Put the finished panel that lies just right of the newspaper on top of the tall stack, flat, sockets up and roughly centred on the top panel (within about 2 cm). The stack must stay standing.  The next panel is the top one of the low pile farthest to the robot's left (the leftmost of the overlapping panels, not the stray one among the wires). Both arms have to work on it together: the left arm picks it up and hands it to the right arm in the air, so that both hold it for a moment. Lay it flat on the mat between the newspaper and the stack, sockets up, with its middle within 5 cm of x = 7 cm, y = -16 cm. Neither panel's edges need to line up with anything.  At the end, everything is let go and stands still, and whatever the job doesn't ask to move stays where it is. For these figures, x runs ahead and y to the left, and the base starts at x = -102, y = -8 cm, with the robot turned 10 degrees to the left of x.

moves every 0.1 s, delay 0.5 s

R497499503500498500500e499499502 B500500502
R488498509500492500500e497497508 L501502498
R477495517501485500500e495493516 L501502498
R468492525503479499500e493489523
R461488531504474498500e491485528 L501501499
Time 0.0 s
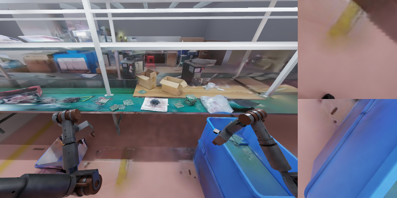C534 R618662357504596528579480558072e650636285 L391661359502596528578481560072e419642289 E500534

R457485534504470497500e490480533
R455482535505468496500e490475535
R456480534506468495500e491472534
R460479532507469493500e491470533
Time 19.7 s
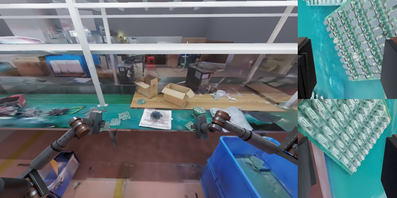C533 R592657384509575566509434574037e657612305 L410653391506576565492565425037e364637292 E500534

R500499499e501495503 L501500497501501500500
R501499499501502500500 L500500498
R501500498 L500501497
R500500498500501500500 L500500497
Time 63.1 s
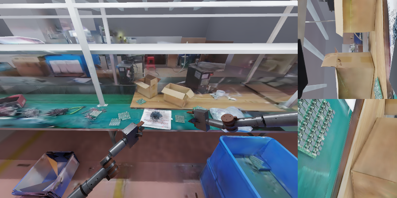C533 R583645403451543576477410536071e666560317 L492635372563498578500600502046e401654255 E500534

done
